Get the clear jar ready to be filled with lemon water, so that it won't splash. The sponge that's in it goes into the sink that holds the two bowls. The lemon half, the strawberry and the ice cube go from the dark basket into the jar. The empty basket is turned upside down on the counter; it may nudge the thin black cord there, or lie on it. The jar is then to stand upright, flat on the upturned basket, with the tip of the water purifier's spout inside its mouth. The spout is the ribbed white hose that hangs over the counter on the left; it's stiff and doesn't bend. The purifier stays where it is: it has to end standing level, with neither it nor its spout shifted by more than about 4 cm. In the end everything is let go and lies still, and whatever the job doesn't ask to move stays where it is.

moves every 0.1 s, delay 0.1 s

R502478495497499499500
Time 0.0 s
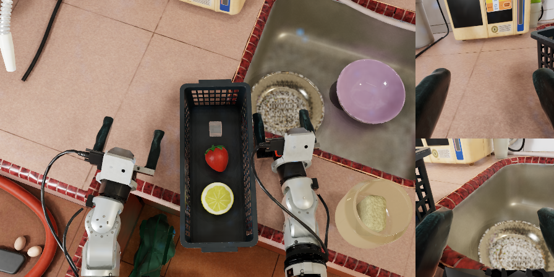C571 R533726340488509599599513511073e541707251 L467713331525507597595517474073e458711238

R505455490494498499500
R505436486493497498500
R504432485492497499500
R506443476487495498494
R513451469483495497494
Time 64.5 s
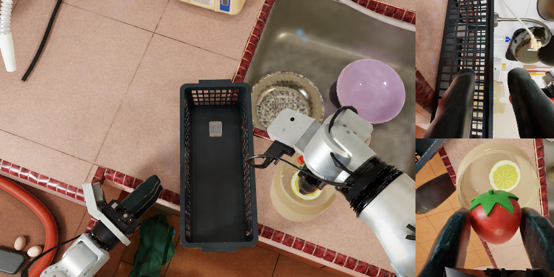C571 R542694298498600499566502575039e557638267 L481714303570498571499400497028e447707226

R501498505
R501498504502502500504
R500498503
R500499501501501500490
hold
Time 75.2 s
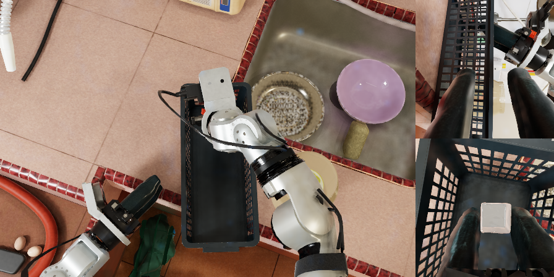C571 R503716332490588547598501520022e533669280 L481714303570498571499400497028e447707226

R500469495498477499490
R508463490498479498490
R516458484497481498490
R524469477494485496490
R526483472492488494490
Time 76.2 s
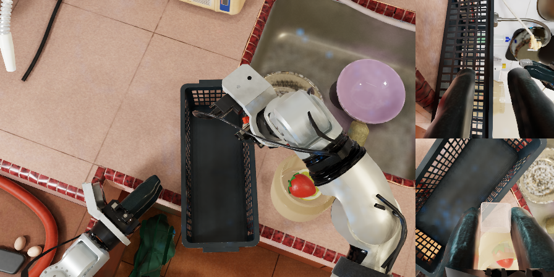C571 R520693316481595524578500563022e548649277 L481714303570498571499400497028e447707226

R521504482493495495490
R523505478490494495490
R530501479491494493490
R522501486495496494490
R519502489496497495490
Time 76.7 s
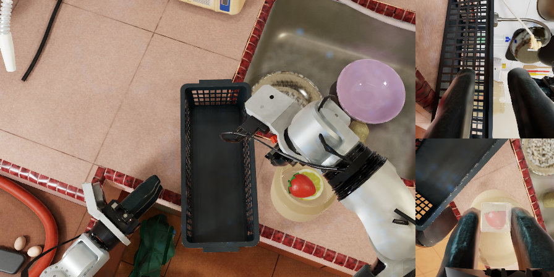C571 R531693307489599511572500569022e554642272 L481714303570498571499400497028e447707226

R517501490496497496490e504490492
R517500492497497496490e503489492
R514502492496498497490
R510503492496499499490
R508501495498499499490
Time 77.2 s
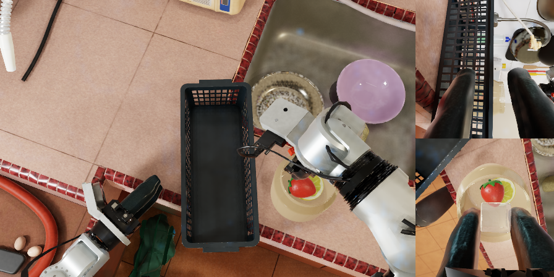C571 R538694301495600504568500573022e556639268 L481714303570498571499400497028e447707226

R508499498499499498490
R507499499
R508499499500499498490
R508499499
R505499501
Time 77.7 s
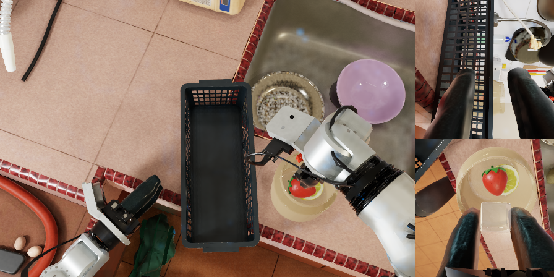C571 R542694299498600501567501575022e557638267 L481714303570498571499400497028e447707226

R503499503e497496499
R501499504e496496500
R499500502
R499500503
R498499503
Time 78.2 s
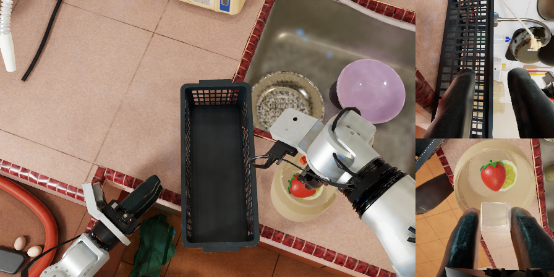C571 R543694298499600501566500575022e558637266 L481714303570498571499400497028e447707226

R498499503
R499500502
hold
hold
hold
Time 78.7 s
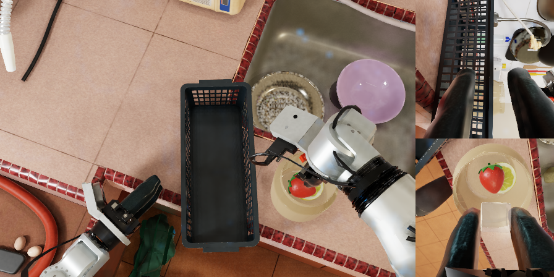C571 R543693299498600502567500575022e557637266 L481714303570498571499400497028e447707226

hold
R498510499
R497520499
R496527498
R497526499
R497522500
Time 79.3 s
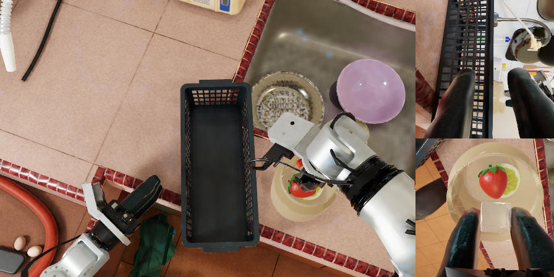C571 R543701299498600501567501574022e558641268 L481714303570498571499400497028e447707226

R496512501
R497509501
R498510500
R498511499
R497509499
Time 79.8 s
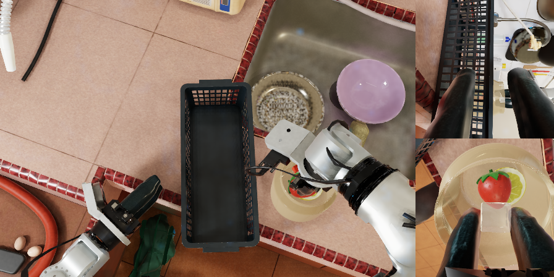C571 R543708299498600501567500574022e559644269 L481714303570498571499400497028e447707226

R497508500
R498508500
R498507500
R499506500
R498503500499499500514
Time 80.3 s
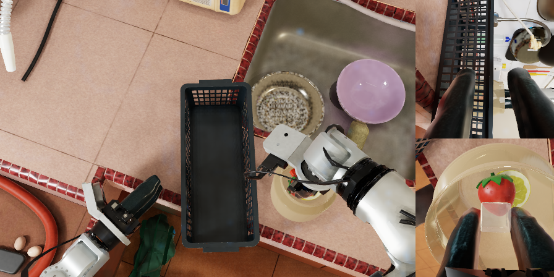C571 R542712298498600501567500574022e559647270 L481714303570498571499400497028e447707226

R498501500499499500510
R500500501500500500506
R502500501
hold
hold
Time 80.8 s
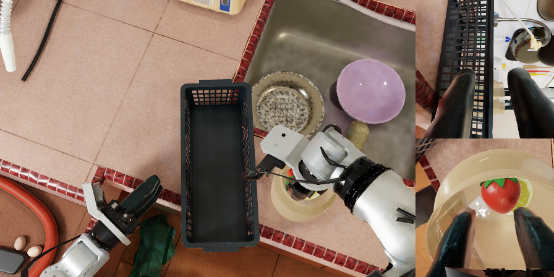C571 R541713299498600500566501575032e559647271 L481714303570498571499400497028e447708226

hold
hold
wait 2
R501485500 L508499508
R500470500 L516498516
R501462499 L520499520499499500500
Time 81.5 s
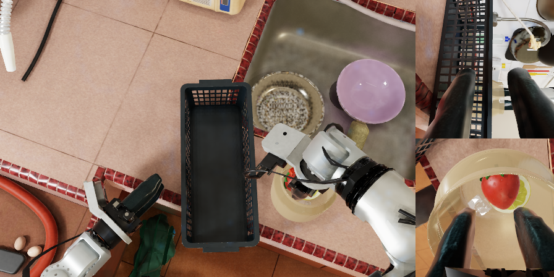C571 R542709299497600501566501575032e559646270 L483713305571497571499400497028e448708227

R506464500500501500500 L518503517498499501492e523509515
R511464502502502501500 L515505514499499502492e524508514
R513469503502503502500 L511509511499500506500
R522481508505505505500 L509517510498500511495
R531492513508507508500 L512520510498500513500
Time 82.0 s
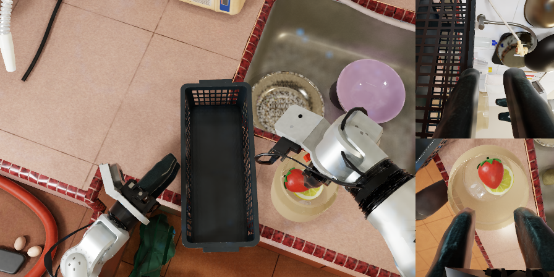C571 R545694300494600504568501573032e560638265 L489708312569489572488401496019e455711234

R528496513509506507500 L511521508498500513500e515503509
R528497514509505507500 L511523505498500515493e516503506
R531497516510506508500 L509527503498500518493
R528497515509505507500 L508533503497500521500
R527496515509505507500 L509533502497500521491
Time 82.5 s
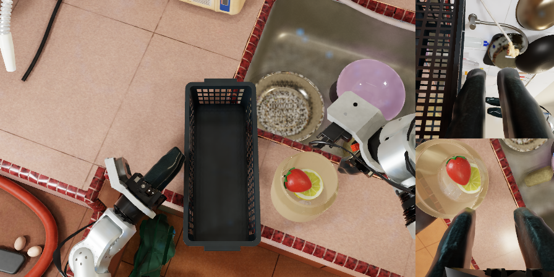C571 R558692306483597519576501565032e568640259 L491705314568483572481402495009e460712236

R527496515509505508500 L509533502497500521491
R526496514510505508500 L509532502497500521500e512501503
R516496510507503505500 L509532502497500521500e512501503
R511495509506502504500 L508533502497500521500
R511496509505502505500 L506535502496500522500
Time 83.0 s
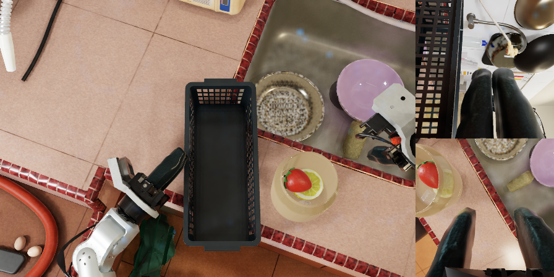C571 R569692310476592531581501559032e571644257 L492705314567482572480402494000e463712237

R510496509505502505500 L508533502496501521500
R509496508505502504500 L508533502496501521500
R504496507504502504500 L507531502496501520500
R503497506504501504500 L505529501496500518500e508500502
R503497506503501504500 L503526501496500515500e509500502
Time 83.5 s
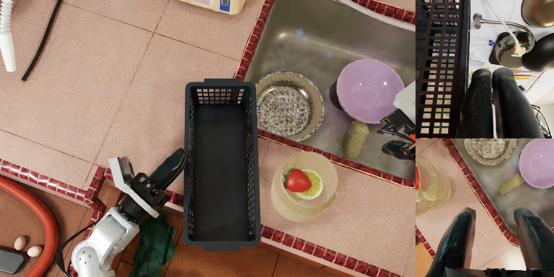C571 R575691313474589537583501556032e571646258 L493708314569487571487401494000e463712237

R503497506503501504500 L501523501496499513500
R504497506503502504500 L499521502496499512500
R500497505503500504500 L500520502496499510500
R498498504502500503500 L500518501496499508500
R496498503 L499517500495499507500
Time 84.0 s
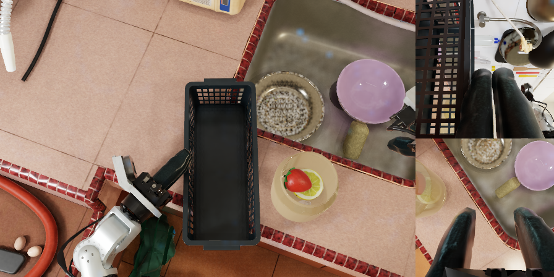C571 R577691314472588539583502555032e571647259 L494708314570489571492401492000e465712238

R496499502 L499517500495499506500
R496499502 L499517500495499505500
R496499502 L499517500495499505500
R497499501 L499517499494499505500
L499517499494499505500
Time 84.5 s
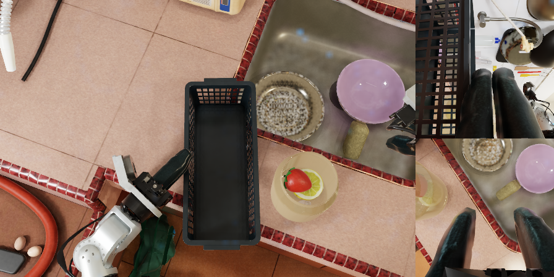C571 R576691315471587540583502555032e571647259 L494708314570489571494401491000e465712238

L499516500494499504500
L499516500494499504500
L499516499494499504500
L499516499494499504500
L499516499494500504500
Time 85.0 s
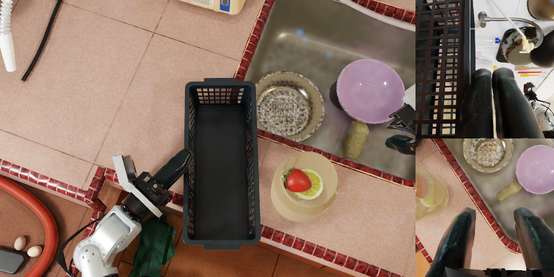C571 R576691315470587540583503555032e571647259 L494708314570490571494401491000e465712238

L496507497495500504514
L494498495495500504506
L488500491495500504507
L487504488497502502500
L488504488
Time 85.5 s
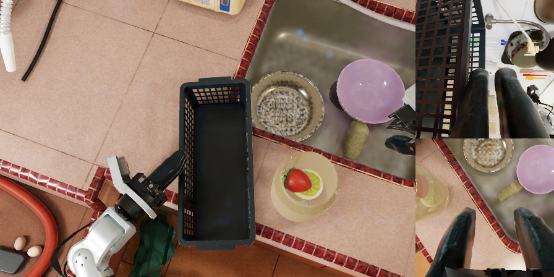C571 R575691315470587540583503555032e571647259 L491708313570496572498400497006e464712238

L491504489e501500498
L495503493e506501501
L497505496500501500515
L499507498501501501515
L500510499500501501508
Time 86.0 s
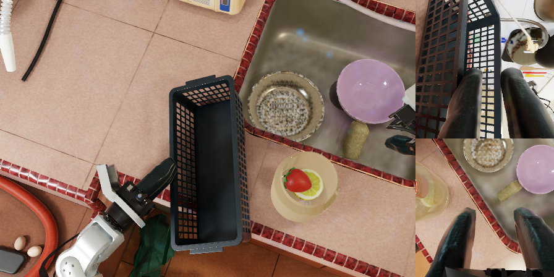C571 R576691315470587540583503555032e571647259 L488710310571496571498400497019e463712236

L500510499
L500508499
L501505499
L501503499e505500502
hold
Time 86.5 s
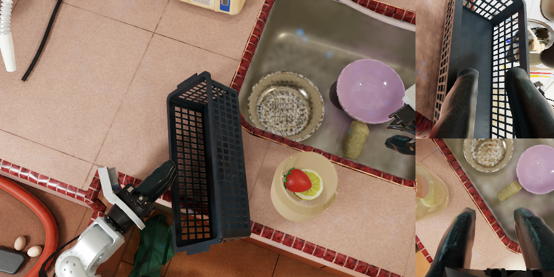C571 R576691315470587540583503555032e571647259 L488714310571499570499400499023e463712236

hold
L501497500
L501496500
L501497500
L501498500
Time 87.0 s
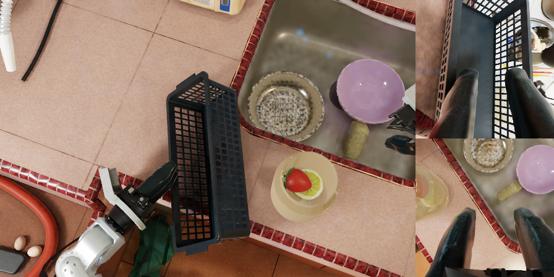C571 R576691315470587540583503555032e571647259 L488714309571498570499400498023e464712237

hold
hold
hold
L503496500501503501500
L506492500503506503500
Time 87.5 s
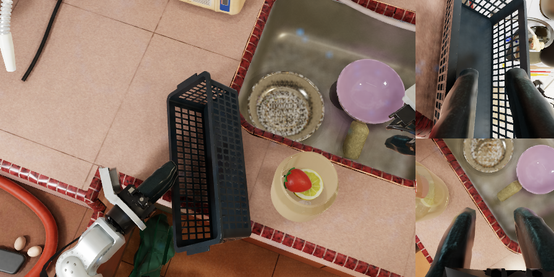C571 R576691315470587540583503555032e571647259 L488714309572498570499400498023e464712237

L509490500503508503500
L509491500503508503500
L511492499503508502500
L511493499503508502500
L511494499503508502500
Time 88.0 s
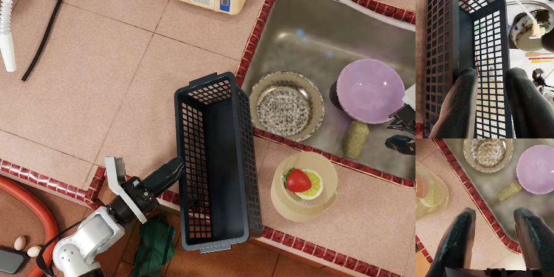C571 R576691315470587540583503555032e571647259 L492710310579497562503400492023e462711241

L511495499503508503500
L512496500502508503500
L512497500502507503500
L512497500502507502500
L512498500502506502500
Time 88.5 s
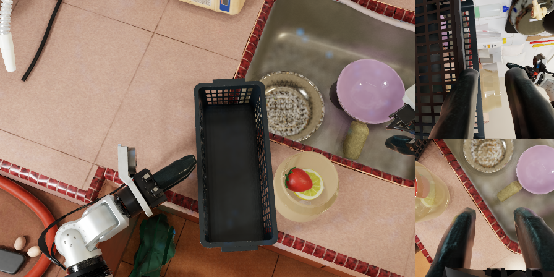C571 R576691315470587540583503555032e571647259 L497706310585497552505401486023e461710246

L511498500502505502500
L511499500502504502500e494498504
L507498500501503501500e494498502
L503496501
L501493501
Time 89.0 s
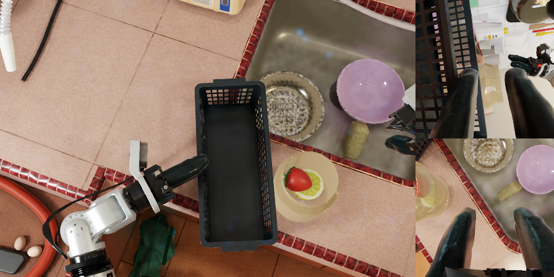C571 R576691315470587540583503555032e571647259 L502706310589498546507402483023e460709248

L499492501
L496490500
L493487500
L491488499
L490492499
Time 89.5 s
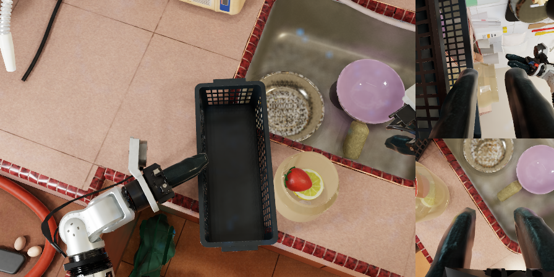C571 R576691315470587540583503555032e571647259 L501703310589499545507402484023e459709248

L490495498
L490497498
L490498498
L491498499
L493499499
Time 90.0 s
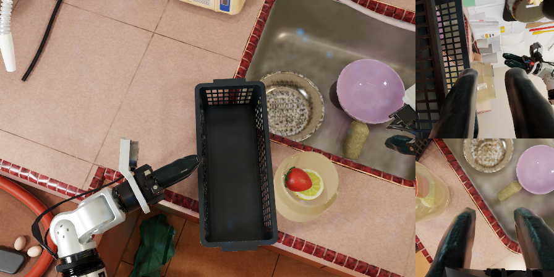C571 R576691315470587540583503555032e571647259 L498701309589498545507402483023e457709248

L495499500e493499497
L497500501
L498499501
L499498500
L498499500
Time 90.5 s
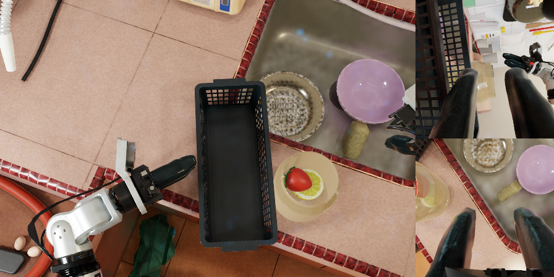C571 R576691315470587540583503555032e571647259 L497701308589498545507402483023e455708248

L498499501
L498499501
L499499500
hold
hold
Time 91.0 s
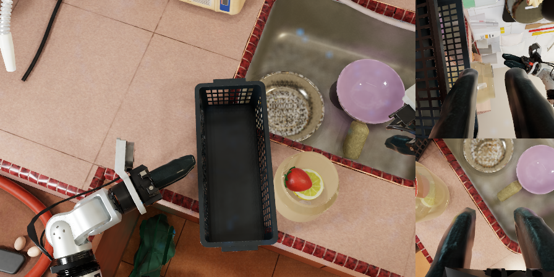C571 R576691315470587540583503555032e571647259 L496701308589498545506402483023e455708248

L494510503498498499500
L490521505495496497500
L491523505495497499500
L496524503493496498500
L500523502492495497500
L501523502491493497500
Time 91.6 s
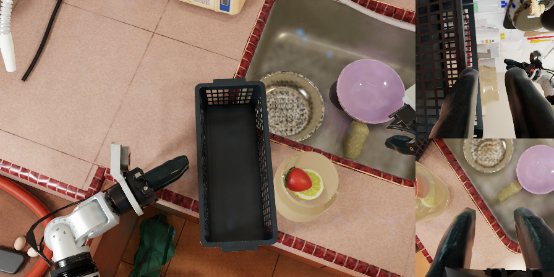C571 R576691315470587540583503555032e571647259 L494707310587496550502401489023e455709246

L501520502492494497500
L501514501495496498500
L504508503497499500500
L507505504
L509504504
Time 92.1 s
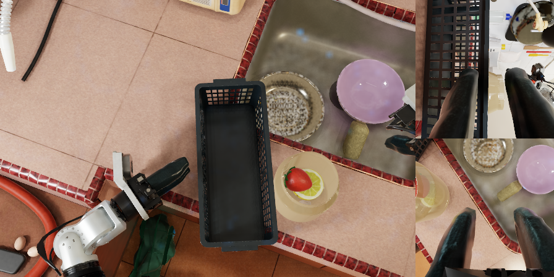C571 R576691315470587540583503555032e571647259 L494713311583496556497400497023e458710244

L510505504
L510504504
L510504504
L508503502
L506503500
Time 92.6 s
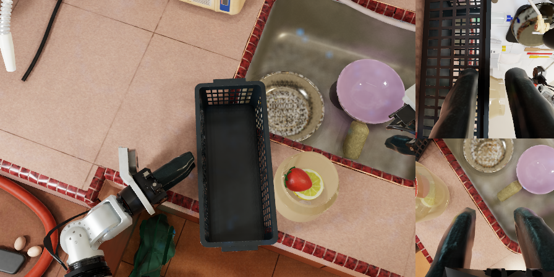C571 R576691315470587540583503555032e571647259 L496713313583497556498400497023e459710245

L504503499
L504503500
L504503499
L504503499
L503502499
hold
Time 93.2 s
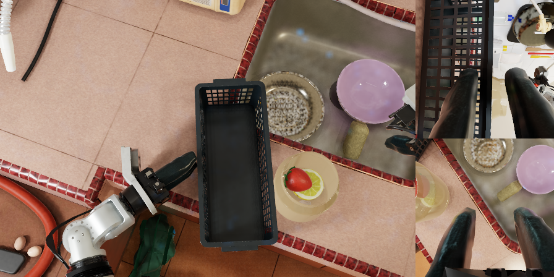C571 R576691315470587540583503555032e571647259 L497714313583497556498400498023e460710246

hold
hold
hold
L502499500
L504499501
L505499501500499500491
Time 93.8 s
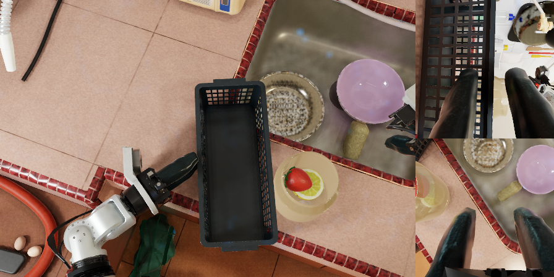C571 R576691315470587540583503555032e571647259 L498714313583497556498400498023e460710246

L504500501500499500491
L503500500500500501489
L502501499500500501493
L502500499500500501489
L501500500500500500492
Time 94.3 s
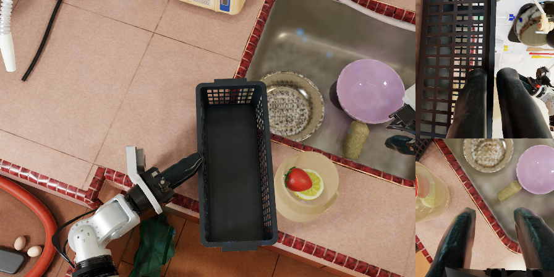C571 R576691315470587540583503555032e571647259 L499714313583498556499400498006e461710245

hold
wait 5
L498496499
L496491499
L493484507501505500496
L490478516501510499496
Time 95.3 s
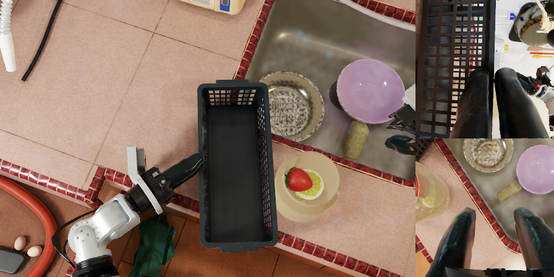C571 R576691315470587540583503555032e571647259 L499713313584499555500400499005e461709247

L487484522500513498496
L486494521498514498496
L480495515498510507496
L475490509499506515496
L473479507502504518496
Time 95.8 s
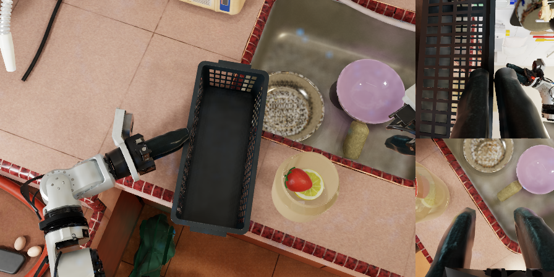C571 R576691315470587540583503555032e571647259 L493707321592505539506400497005e450695264

L472473510504504519496
L473475509505504518496
L474484507504504520496
L476489506503503521496
L476490508504503521496
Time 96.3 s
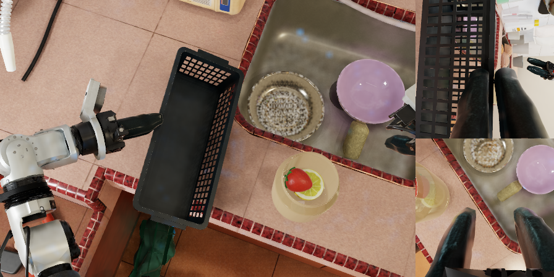C571 R576691315470587540583503555032e571647259 L481698325589531533536407490005e444679271

L477491508504503521496
L474494508505502522496
L475497507505502522496
L476497507506502522496
L477497507507502522496
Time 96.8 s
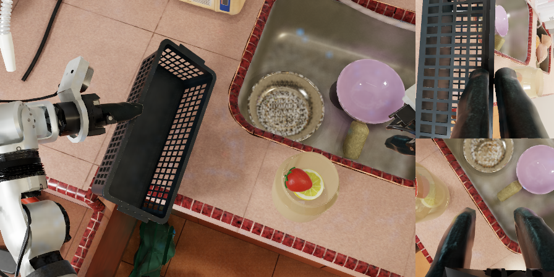C571 R576691315470587540583503555032e571647259 L471694328577557530563425480005e445663275

L478496508508502522496
L479496508508502522496
L481496508509502522496
L482498508510502521496
L483498508510503521496
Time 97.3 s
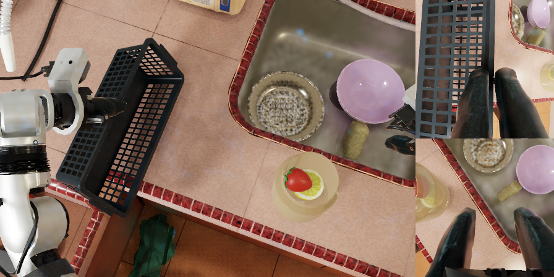C571 R576691315470587540583503555032e571647259 L463695330556576533583452471005e446659275

L485499507510503520496e490498494
L484501507510502521496e489499493
L486497506511503520496
L489494505511504519496
L487492505512503519496
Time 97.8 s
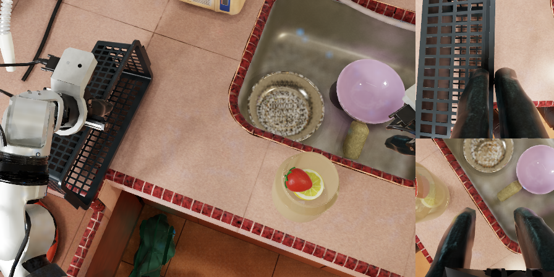C571 R576691315470587540583503555032e571647259 L455697332530587539591485462005e442660273

L487493505512502519496
L487493506512502519496
L486493506513502519496
L485495506513501519496
L484497507514501520496
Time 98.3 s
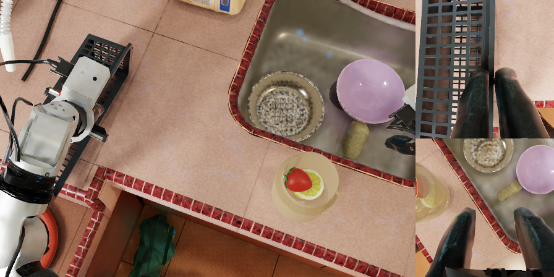C571 R576691315470587540583503555032e571647259 L451699332506587548588518456005e439663270

L483498507514501520496e491505492
L482499507515501520496e491504491
L484503506514501519496
L488504507514502519496
L484505507515501519496
